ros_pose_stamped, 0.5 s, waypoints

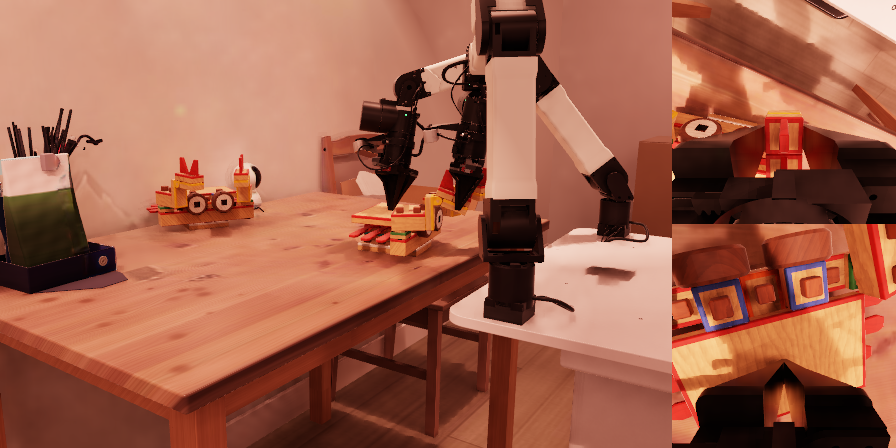R 369 -5 92, -2 26 -96, 3 96 26, 0. L 199 39 121, 17 6 -98, -41 91 -1, 31. Camera -296 1139 334, 56 -80 -21, -82 -58 0
right_pose: {position: {x: 0.3687, y: -0.0046, z: 0.0919}, orientation: {x: -0.011, y: -0.991, z: -0.132, w: 0.011}}
right_gripper: {position: 0.0000}
left_pose: {position: {x: 0.1989, y: 0.0388, z: 0.1210}, orientation: {x: -0.209, y: 0.974, z: 0.013, w: 0.089}}
left_gripper: {position: 0.0311}

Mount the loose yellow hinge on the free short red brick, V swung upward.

right_pose: {position: {x: 0.3679, y: -0.0102, z: 0.0800}, orientation: {x: -0.012, y: -0.994, z: -0.112, w: 0.015}}
left_pose: {position: {x: 0.1984, y: 0.0331, z: 0.1280}, orientation: {x: -0.237, y: 0.970, z: -0.016, w: -0.047}}
left_gripper: {position: 0.0215}
